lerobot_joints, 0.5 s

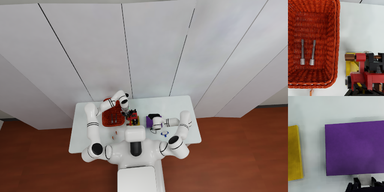R joints 48 90 -159 -105 40 72 95, 263 -162 25, 20 -2 -98, -6 -100 1, 24. L joints -80 -88 132 74 -85 -90 -70, 342 70 190, 0 -3 -100, 8 -100 3, 6. Camera -178 -34 1420, 50 -3 -87, -7 -100 0
{"right_j1.pos": 47.7, "right_j2.pos": 90.5, "right_j3.pos": -159.1, "right_j4.pos": -105.2, "right_j5.pos": 39.5, "right_j6.pos": 72.2, "right_j7.pos": 94.6, "right_grip.pos": 39, "left_j1.pos": -79.8, "left_j2.pos": -87.6, "left_j3.pos": 132.0, "left_j4.pos": 73.5, "left_j5.pos": -84.9, "left_j6.pos": -89.7, "left_j7.pos": -69.7, "left_grip.pos": 10}

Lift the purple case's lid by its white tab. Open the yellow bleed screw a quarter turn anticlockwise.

{"right_j1.pos": 52.7, "right_j2.pos": 84.7, "right_j3.pos": -152.9, "right_j4.pos": -111.1, "right_j5.pos": 48.3, "right_j6.pos": 76.8, "right_j7.pos": 93.5, "right_grip.pos": 32, "left_j1.pos": -79.6, "left_j2.pos": -88.2, "left_j3.pos": 131.1, "left_j4.pos": 72.9, "left_j5.pos": -84.3, "left_j6.pos": -90.6, "left_j7.pos": -95.3, "left_grip.pos": 0}
